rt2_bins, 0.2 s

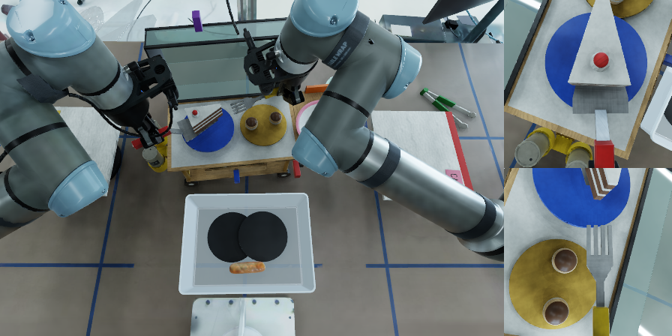R 582 -102 263, 28 8 -96, 89 36 29, 15. L 464 179 265, 4 -8 -100, -90 -43 0, 17. Camera 177 -26 811, 35 -1 -94, -2 -100 0

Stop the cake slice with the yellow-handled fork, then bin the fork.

0 128 128 129 128 128 128 253 128 128 128 128 128 128 254
